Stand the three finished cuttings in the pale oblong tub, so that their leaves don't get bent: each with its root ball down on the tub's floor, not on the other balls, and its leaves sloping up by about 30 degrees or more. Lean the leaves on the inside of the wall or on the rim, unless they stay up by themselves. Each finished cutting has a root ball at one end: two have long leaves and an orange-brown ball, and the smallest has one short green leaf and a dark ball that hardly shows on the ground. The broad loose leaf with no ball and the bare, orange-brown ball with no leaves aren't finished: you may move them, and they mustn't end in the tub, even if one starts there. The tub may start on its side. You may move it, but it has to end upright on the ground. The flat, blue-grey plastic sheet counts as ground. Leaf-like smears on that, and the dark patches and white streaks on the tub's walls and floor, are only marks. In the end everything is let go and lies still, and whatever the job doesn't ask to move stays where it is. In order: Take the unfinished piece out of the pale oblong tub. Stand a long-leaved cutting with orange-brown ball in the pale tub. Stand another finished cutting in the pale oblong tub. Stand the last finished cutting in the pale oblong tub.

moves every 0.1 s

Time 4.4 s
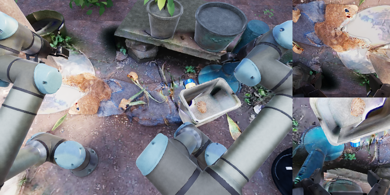C560 R600649381501588547400501500088 L403646383499588547400499499087

R497507495497500500500
R494514491493499500500
R485530480486498500500
R480540472482498501500
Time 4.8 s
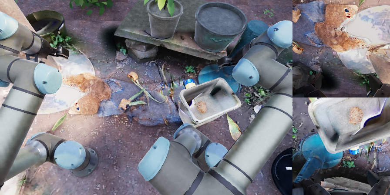C560 R597655376501593537400501499088 L403646383499588547400499499087

R474553464479498501500
R474558462478498500500
R475558465479497500500
R479555469481497500500
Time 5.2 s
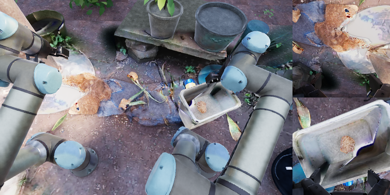C560 R589673365500599514400501496088 L403646383499588547400499499087

R485541479487498500500
R490531485490499500500
R496513494496500500500
R498507497
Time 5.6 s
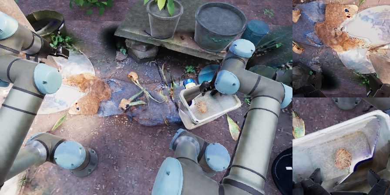C560 R585685358500600500400500494088 L403646383499588547400499499087

hold
hold
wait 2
R500509500
R500518501
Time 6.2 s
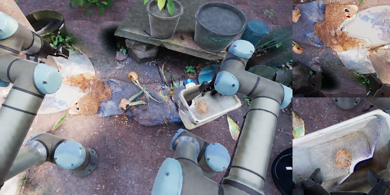C560 R585687358500600500400500494088 L403646383499588547400499499087

R499539501
R499553501
R499565500
R500564500
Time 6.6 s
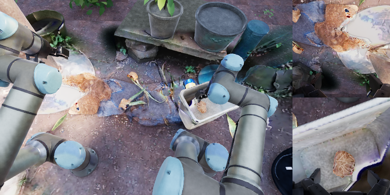C560 R585706359500600501400500495088 L403646383499588547400499499087

R500553500
R500541500
R500528500
R500524500
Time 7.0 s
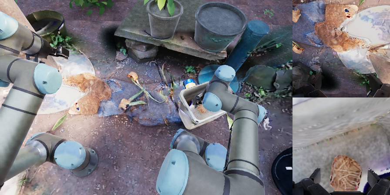C560 R585720359500600500400500495088 L403646383499588547400499499087

R500513500499500499460
R500506500499500499460
R500500500499500499460
R500499500500500500460
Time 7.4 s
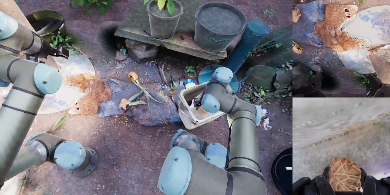C560 R584723359500600500400500495054 L403646383499588547400499499087

R500499500500500500460
R500499500500500500460
R501500500500500500460
R501500500500500500460
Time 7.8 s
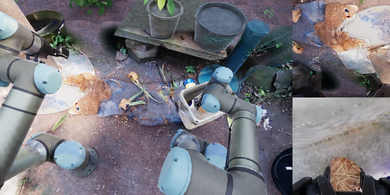C560 R584723359500600500400500495052 L403646383499588547400499499087

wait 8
R499491501
R499482501
R499465501
R500456500
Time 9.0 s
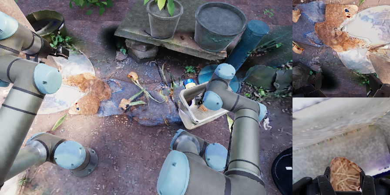C560 R584715359500600499400500495052 L403646383499588547400499499087

R500439501
R500430500
R496423500501499500490
R492423498501498501490
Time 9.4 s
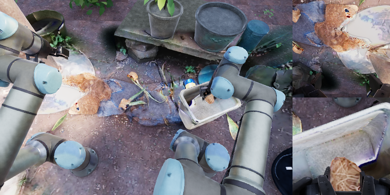C560 R584690359500600500400500494052 L403646383499588547400499499087

R466448493501492501490
R444472488500487500490
R425498484500484500490
R425504483500486500490
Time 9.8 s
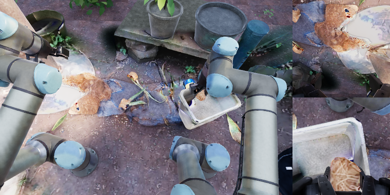C560 R564680354500600500402500479052 L403646383499588547400499499087

R426517483500487500490
R427525484500487500490
R435539485499487500490
R440547486500488500490
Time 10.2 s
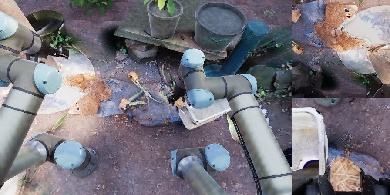C560 R539690349500600500407500464052 L403646383499588547400499499087

R451559488500489500490
R458565491500490500490
R471572493499490499490
R477575494499491499490
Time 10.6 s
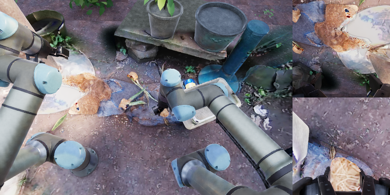C560 R525714345500600500412500452052 L403646383499588547400499499087

R486572496500493500490
R489567497500494500490
R494553498500496500490
R496541498500497500490
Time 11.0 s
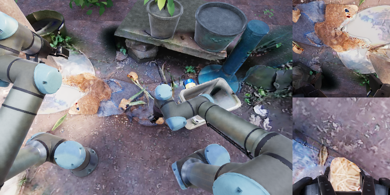C560 R521735345500600500416500446052 L403646383499588547400499499087

R499528499
R499524498
R500514499
R500507499
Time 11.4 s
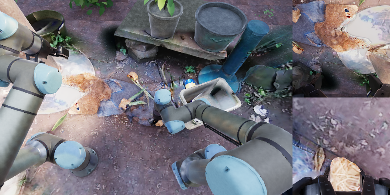C560 R521744345500600501416500446052 L403646383499588547400499499087

R500500500499500500522
R500500499499500500522
R500500500500500500522
R499500500500500500516
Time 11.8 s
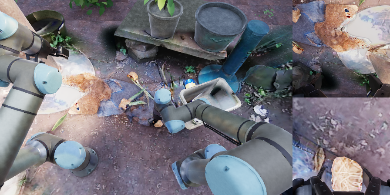C560 R521744344500600500416500446072 L403646383499588547400499499087

hold
hold
hold
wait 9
R501491500 L497508496496501500495
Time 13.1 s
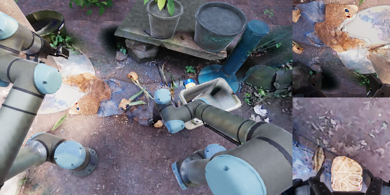C560 R521744344500600500416500446074 L403646383499588547400499499087

R501482500 L494515491493503500495
R501464500 L487533482484506501495
R500454500501499499500 L483544476480508501500
R503437501503501500500 L478559469474509502500
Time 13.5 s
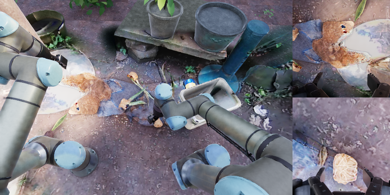C560 R521731344500600500416500445074 L398658376501596528400499507082

R506430502505502501500 L477562466474509502500
R512423503508505503500 L476566464474509504500
R515423504510506504500 L475566464475509504500
R518422504511507504500 L475566464476509505500
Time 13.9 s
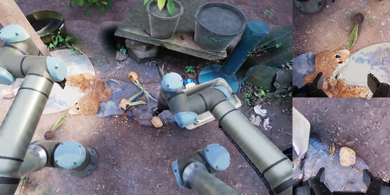C560 R525704345497599510413502450074 L390681364499600497402499519082

R517422504510507503500 L474566464476509505500
R516422504509507503500 L474565464476509506500
R516423504509506502500 L474564464476509507500
R517423504509506502500 L473563463474509508500
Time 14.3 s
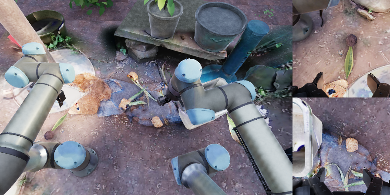C560 R531675346495597522409504458074 L381705351489594467405499530082

R516423503509505502500 L473563462474509509500
R517422504509506502500 L474556464474510510500
R516422504509506502500 L476550467475510510500
R517423504509506501500 L482535477481508508500
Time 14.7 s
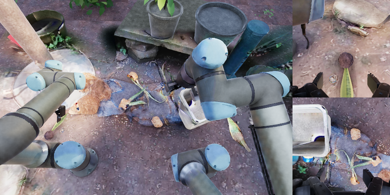C560 R537647348494594533407506465074 L372725338474577442409500541082

R517423503509506501500 L487525483486505506500
R518423503509505501500 L494511492494502503500
R518423504509506501500 L498505496497501501500
R519424505509506501500
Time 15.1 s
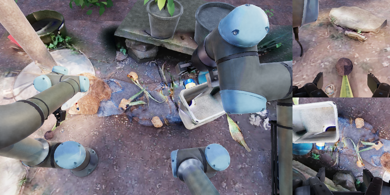C560 R543619349495590544404508473074 L369729335469571436410500544082

R519424505510507501500
R522424505511507501500
R523424505513508501500
R527433506515510500500
